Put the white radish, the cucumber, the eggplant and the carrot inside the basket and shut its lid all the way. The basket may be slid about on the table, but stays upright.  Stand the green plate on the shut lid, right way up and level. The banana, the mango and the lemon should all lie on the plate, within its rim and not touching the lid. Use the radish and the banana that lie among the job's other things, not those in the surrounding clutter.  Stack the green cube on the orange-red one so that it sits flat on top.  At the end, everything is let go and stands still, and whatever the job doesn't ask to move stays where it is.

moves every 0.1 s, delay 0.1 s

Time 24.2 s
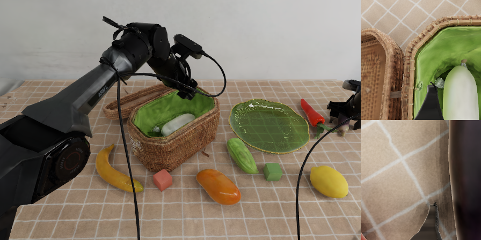C543 R640631388520593532587498451067 L502594380533582546569513429059

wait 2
R499500501500500500495
R499500501500500500495
R499500501500500500490
R499500500499500500490
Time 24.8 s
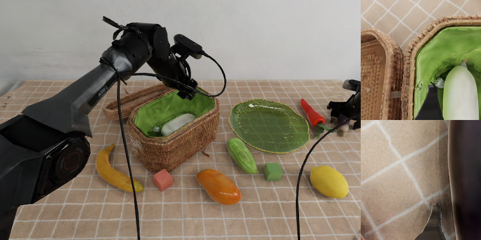C543 R640631388520592533587499451059 L502594380533582546569513429059

R499500500499500500490
R499500499499500500490
R499500498499500500490
R498500499499500500490
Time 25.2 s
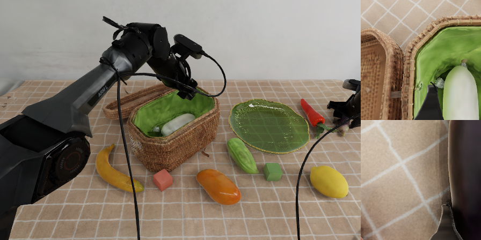C543 R641631388520592533587499451044 L502594380533582546569513429059

R499500499499500500490
R499500499499500500490
R500500499500500500490
R500500500500500500490
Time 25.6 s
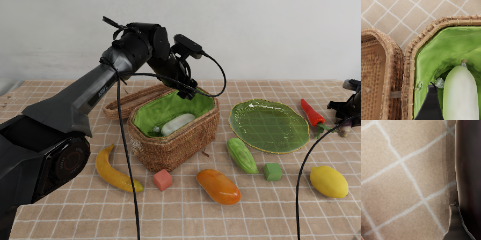C543 R640631388520593532587498451035 L502594380533582546569513429059

R500501500500500500490
R500500500500500500495
R500500500500500500495
R499485498501500500495
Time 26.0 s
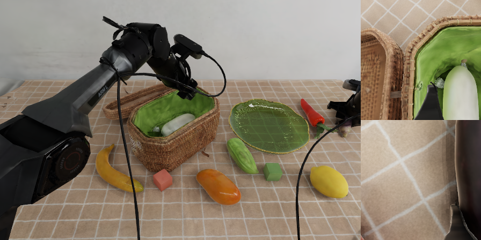C543 R640631388520593532587498451034 L502594380533582546569513429059

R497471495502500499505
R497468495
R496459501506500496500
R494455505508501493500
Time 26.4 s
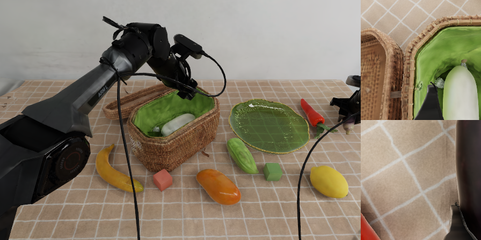C543 R640624386521592533587498451034 L502594380533582546569513429059

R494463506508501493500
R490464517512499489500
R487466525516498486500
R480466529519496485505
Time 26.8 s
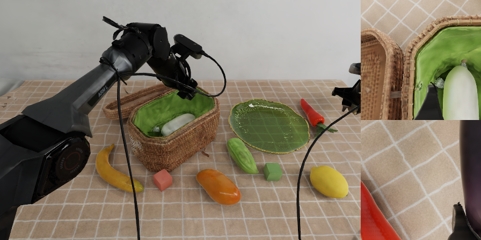C543 R637614389530586541586494450029 L502594380533582546569513429059

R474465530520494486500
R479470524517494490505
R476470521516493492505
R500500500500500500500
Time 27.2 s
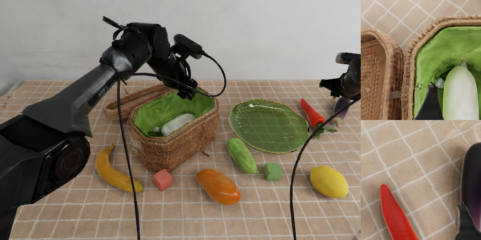C543 R629607398537573558589491454021 L502594380533582546569513429059

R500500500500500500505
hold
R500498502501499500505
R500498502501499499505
